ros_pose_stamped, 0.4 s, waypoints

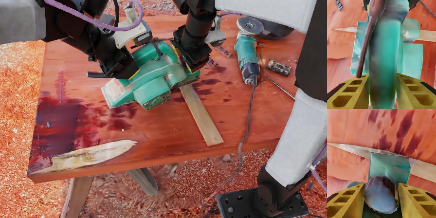R 385 -200 122, 28 -6 -96, -88 -41 -23, 46. L 338 -38 161, 23 -61 -76, -95 -31 -4, 32. Camera -81 2 556, 56 -19 -80, -19 -98 10
right_pose: {position: {x: 0.3851, y: -0.1995, z: 0.1217}, orientation: {x: -0.827, y: 0.543, z: -0.138, w: 0.051}}
right_gripper: {position: 0.0459}
left_pose: {position: {x: 0.3377, y: -0.0381, z: 0.1610}, orientation: {x: 0.753, y: -0.557, z: 0.293, w: 0.190}}
left_gripper: {position: 0.0319}

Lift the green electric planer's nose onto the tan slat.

right_pose: {position: {x: 0.3675, y: -0.2115, z: 0.0856}, orientation: {x: -0.797, y: 0.590, z: -0.127, w: 0.018}}
right_gripper: {position: 0.0000}
left_pose: {position: {x: 0.3426, y: -0.0661, z: 0.1602}, orientation: {x: 0.696, y: -0.581, z: 0.321, w: 0.274}}
left_gripper: {position: 0.0000}
